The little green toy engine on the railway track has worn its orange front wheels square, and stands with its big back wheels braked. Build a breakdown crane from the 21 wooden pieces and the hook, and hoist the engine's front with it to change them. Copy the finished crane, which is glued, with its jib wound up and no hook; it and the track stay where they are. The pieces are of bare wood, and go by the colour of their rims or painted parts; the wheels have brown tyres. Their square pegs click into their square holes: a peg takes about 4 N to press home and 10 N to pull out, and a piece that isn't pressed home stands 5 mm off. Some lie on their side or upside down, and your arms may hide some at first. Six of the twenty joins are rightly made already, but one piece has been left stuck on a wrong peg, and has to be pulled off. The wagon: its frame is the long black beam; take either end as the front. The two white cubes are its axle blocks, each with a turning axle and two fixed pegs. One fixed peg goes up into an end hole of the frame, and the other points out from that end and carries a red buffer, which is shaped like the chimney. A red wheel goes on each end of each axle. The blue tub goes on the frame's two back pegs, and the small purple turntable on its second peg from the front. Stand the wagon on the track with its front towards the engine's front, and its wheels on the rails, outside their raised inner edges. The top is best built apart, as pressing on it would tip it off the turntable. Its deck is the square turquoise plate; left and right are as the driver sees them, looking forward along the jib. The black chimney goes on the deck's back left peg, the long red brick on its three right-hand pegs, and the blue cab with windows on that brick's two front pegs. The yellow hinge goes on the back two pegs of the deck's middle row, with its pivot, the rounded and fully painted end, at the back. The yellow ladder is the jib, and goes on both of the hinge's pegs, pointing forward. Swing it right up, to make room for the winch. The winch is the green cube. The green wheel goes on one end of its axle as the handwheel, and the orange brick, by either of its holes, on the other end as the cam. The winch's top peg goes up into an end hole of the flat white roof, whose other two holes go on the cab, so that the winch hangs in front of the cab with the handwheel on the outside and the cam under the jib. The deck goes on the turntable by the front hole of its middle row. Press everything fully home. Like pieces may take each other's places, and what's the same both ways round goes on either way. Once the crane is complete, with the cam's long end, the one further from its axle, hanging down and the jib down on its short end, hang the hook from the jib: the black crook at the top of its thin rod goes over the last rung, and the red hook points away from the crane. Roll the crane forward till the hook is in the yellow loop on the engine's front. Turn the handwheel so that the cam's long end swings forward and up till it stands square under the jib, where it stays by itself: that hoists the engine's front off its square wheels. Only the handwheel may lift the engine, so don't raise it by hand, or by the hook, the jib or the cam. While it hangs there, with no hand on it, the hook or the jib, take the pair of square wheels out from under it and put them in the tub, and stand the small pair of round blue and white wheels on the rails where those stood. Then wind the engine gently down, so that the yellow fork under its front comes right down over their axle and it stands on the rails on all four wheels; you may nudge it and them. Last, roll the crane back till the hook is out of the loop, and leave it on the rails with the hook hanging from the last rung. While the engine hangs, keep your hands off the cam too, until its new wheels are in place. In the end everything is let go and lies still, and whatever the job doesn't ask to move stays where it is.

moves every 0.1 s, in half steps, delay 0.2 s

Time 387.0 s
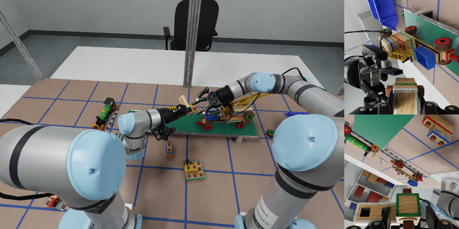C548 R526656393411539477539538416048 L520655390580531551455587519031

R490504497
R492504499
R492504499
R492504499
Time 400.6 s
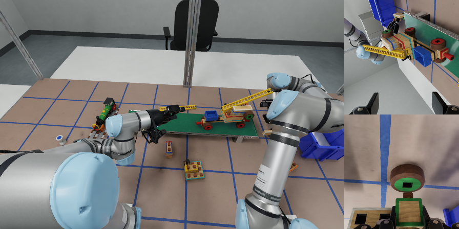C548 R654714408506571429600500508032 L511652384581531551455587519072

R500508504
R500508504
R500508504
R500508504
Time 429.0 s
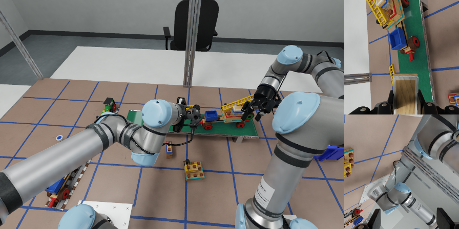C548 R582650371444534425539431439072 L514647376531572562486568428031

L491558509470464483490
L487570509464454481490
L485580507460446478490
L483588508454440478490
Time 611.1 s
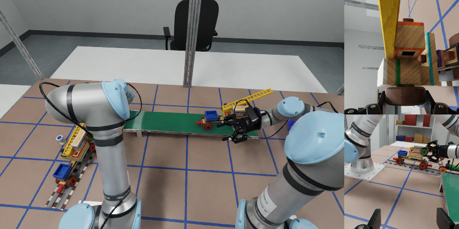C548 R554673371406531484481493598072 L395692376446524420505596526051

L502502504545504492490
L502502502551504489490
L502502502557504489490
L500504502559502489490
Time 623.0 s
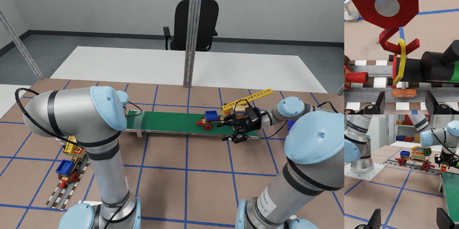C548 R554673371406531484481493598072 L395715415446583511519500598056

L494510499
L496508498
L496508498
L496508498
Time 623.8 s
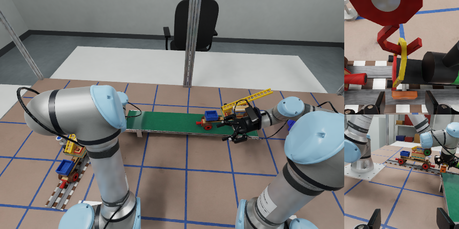C548 R554673371406531484481493598072 L394717415446583511519500598056

L496508500
L494506499
L496506498
L496504498500500500460
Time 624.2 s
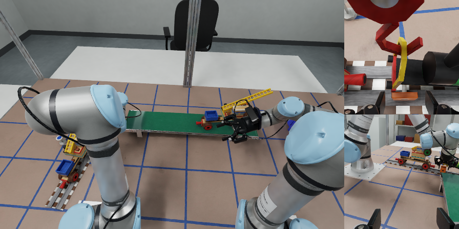C548 R554673371406531484481493598072 L394717415446583511519500598056

L498504498500500500460
L498504498500500500460
hold
L498502498500500500460
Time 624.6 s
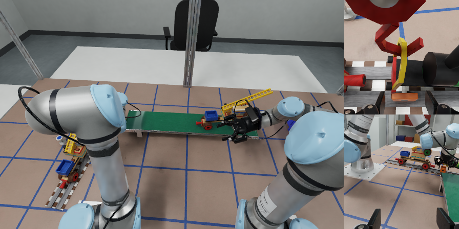C548 R554673371406531484481493598072 L393718415446583511519500598052

L498502498500500500465
L500502498500500500465
L500502498500500500465
hold
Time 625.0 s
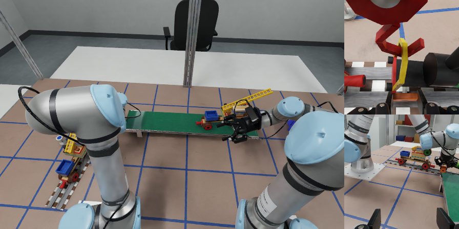C548 R554673371406531484481493598072 L393718415446583511519500598035

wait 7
L502500500
L502496500
L504492498
L506488495
L511488491
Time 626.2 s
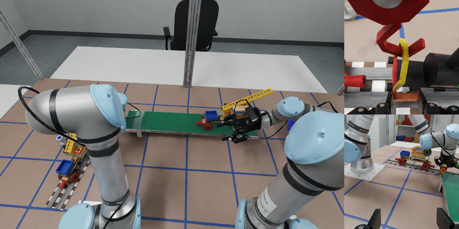C548 R554673371406531484481493598072 L393718415446583511519499598035

L515486487
L525490484
L531492483
L527494486
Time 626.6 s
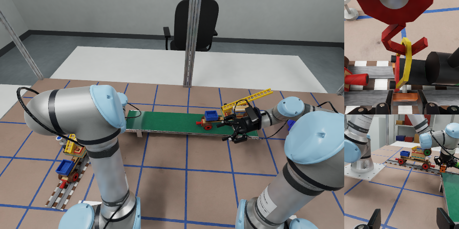C548 R554673371406531484481493598072 L394717414446583511519500598035

L529494489
L529494491
L530494493
L530494495
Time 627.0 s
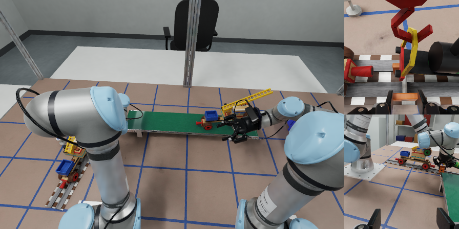C548 R554673371406531484481493598072 L397717412446583511519500598035

L526494496
L524494496
L522494496
L522494498
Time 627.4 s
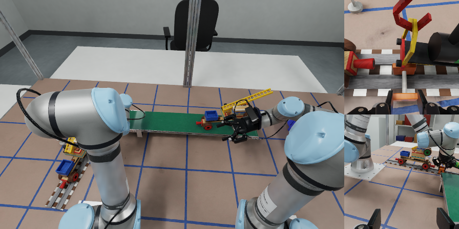C548 R554673371406531484481493598072 L400717411446583511519500598035

L522496498
L520496498
L518496498
L516494499
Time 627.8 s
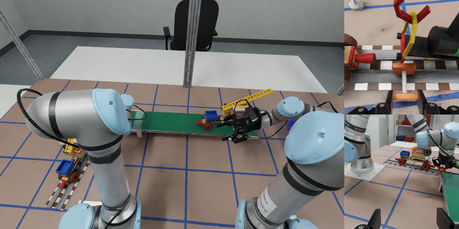C548 R554673371406531484481493598072 L403717411446583511519500598035

L514494499
L520488498
L526480496
L524480496
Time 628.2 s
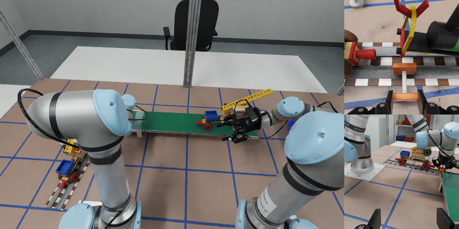C548 R554673371406531484481493598072 L405716410446583511519500598035

L520482498
L512486501
L508490503
L504492504
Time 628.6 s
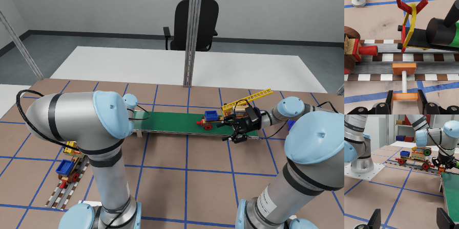C548 R554673371406531484481493598072 L407715410446583510519500598035

L502492504
L502494504
L500494502
hold
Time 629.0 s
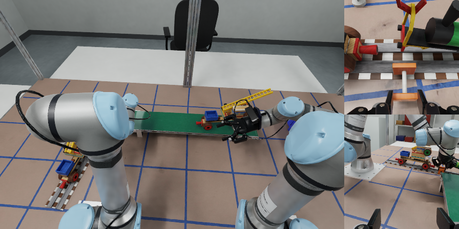C548 R554673371406531484481493598072 L408714410446583511519500598035

hold
hold
hold
hold
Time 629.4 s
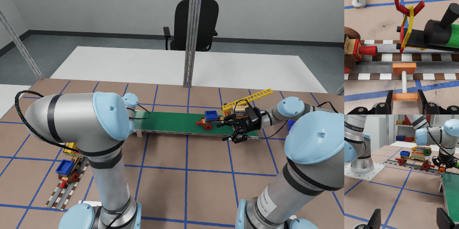C548 R554673371406531484481493598072 L408714410446583511519500598035

L502500498502498500490
L504494496504494498490
L509482489506486495490
L514470481509478491490
L521456470511468489490
L529442461515458487490
L534428451517450484490
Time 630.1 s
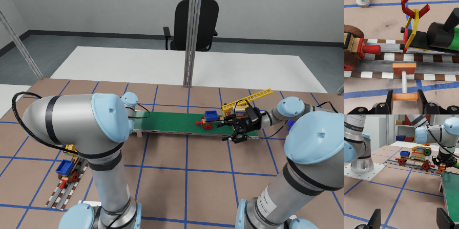C548 R554673371406531484481493598072 L409712409447584510514497599035

L539418440519442484490
L542408428519436484490
L545402416521430484490
L545398404519424484490
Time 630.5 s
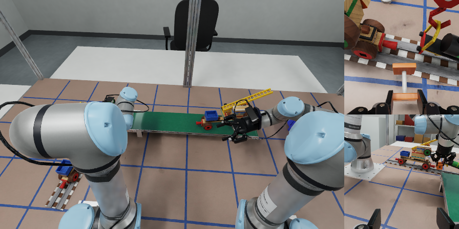C548 R554673371406531484481493598072 L412704403450586506495490599035

L548396391519422486490
L548396383517420486490
L547398375517420488490
L547402373515422491490
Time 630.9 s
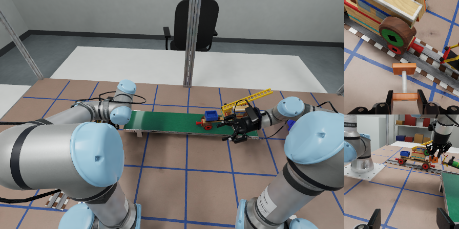C548 R554673371406531484481493598072 L417692393455589499464484592035

L545408373513426493490
L541414378510430495490
L536424386508438497490
L531436399506446499490
